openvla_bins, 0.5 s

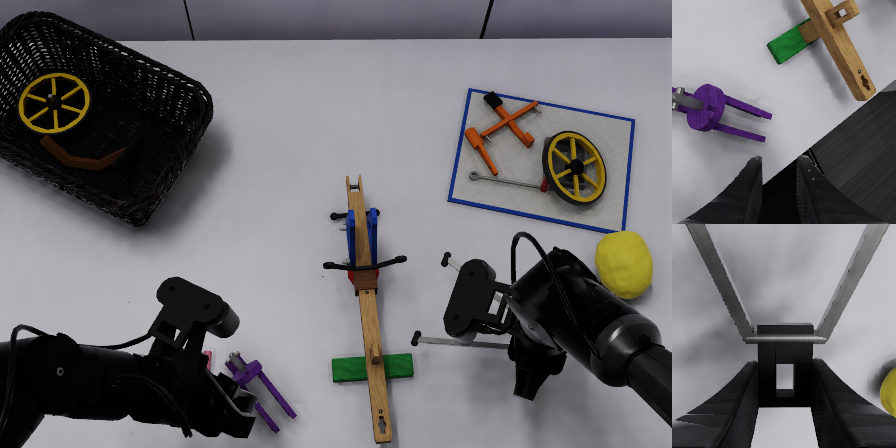R 217 123 877, 17 28 94, 35 -91 21, 26. L -98 170 798, 50 26 83, 78 28 -56, 18. Camera 931, 0 -40 -92

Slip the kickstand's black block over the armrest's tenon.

85 119 117 149 135 195 0 124 99 104 192 114 146 45
